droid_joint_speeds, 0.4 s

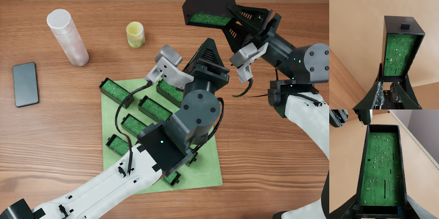R joints 5 98 58 67 -52 -58, 430 -88 370, 49 82 30, 2 -35 94, 40. L joints -53 84 60 24 -39 -73, 359 -44 367, 97 -22 0, -7 -32 95, 5. Camera 45 49 863, 35 -1 -94, -2 -100 1

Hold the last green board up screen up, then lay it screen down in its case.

[0.00, 0.00, 0.00, 0.00, 0.00, 0.00, 0.69, 0.01, 0.01, 0.01, -0.01, 0.01, 0.00, 0.96]
